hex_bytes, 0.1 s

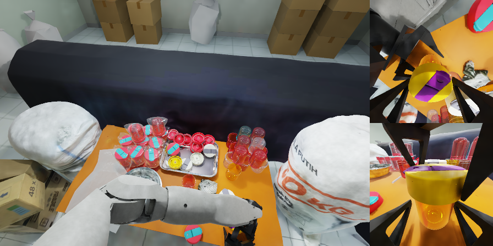R 228 922 147, -25 8 96, 97 0 26, 89. L 227 862 154, 0 100 2, -82 -1 58, 89. Base. Camera 965, 0 75 66, 100 0 0

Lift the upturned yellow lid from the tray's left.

7FA7FB7E78008008000108297F87CB7DB80580D000800800800
